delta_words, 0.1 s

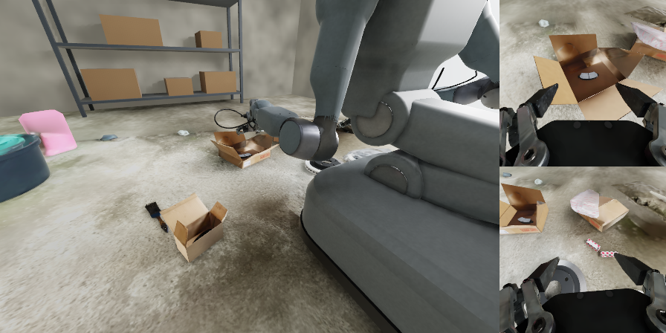R 534 349 1136, -50 62 60, 75 -3 66, 101. L -14 342 1003, -22 59 78, 96 -1 28, 101. Camera 569, 0 48 88, 100 0 0

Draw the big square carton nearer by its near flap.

L right 2 up 1 cw 1 tipleft 1 close 40
